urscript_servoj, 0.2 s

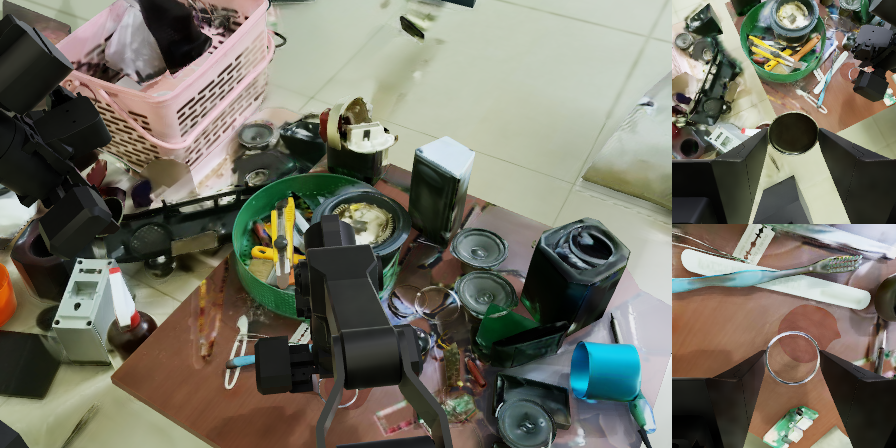R joints 38 116 83 -51 0 0, 312 -62 32, 9 7 -99, 62 -78 0, 47. L joints -24 69 78 -71 0 0, 247 199 249, 44 -20 -87, -42 -91 0, 43. Camera -63 -294 769, 59 37 -72, 53 -85 0
servoj([0.6699, 2.0160, 1.4471, -0.8883, 0.0026, -0.0032]) # right
rq_move(115) # right
servoj([-0.4227, 1.1981, 1.3635, -1.2321, 0.0046, 0.0050]) # left
rq_move(128) # left

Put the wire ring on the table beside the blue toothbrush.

servoj([0.6729, 2.0085, 1.4348, -0.8818, 0.0025, -0.0023]) # right
rq_move(125) # right
rq_move(147) # left
